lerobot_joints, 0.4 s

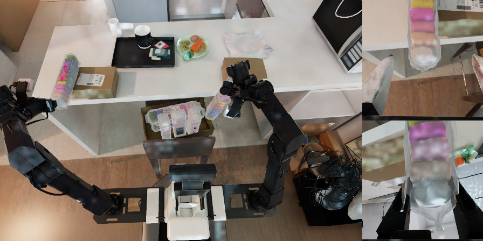R joints 23 115 -120 59 -12 -144, 408 -197 183, 64 2 -77, 21 96 20, 42. L joints 40 111 -95 31 -31 28, 387 553 178, 82 -2 -57, -2 -100 0, 86. Camera -88 37 844, 47 -3 -88, -3 -100 1
{"right_j1.pos": 22.6, "right_j2.pos": 115.0, "right_j3.pos": -119.8, "right_j4.pos": 59.2, "right_j5.pos": -12.1, "right_j6.pos": -144.3, "right_grip.pos": 41, "left_j1.pos": 40.3, "left_j2.pos": 111.1, "left_j3.pos": -94.9, "left_j4.pos": 31.3, "left_j5.pos": -30.8, "left_j6.pos": 28.1, "left_grip.pos": 85}

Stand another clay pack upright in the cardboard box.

{"right_j1.pos": 28.3, "right_j2.pos": 121.1, "right_j3.pos": -111.5, "right_j4.pos": 49.2, "right_j5.pos": -13.6, "right_j6.pos": -157.5, "right_grip.pos": 0, "left_j1.pos": 40.6, "left_j2.pos": 111.2, "left_j3.pos": -95.0, "left_j4.pos": 31.5, "left_j5.pos": -30.9, "left_j6.pos": 28.2, "left_grip.pos": 85}
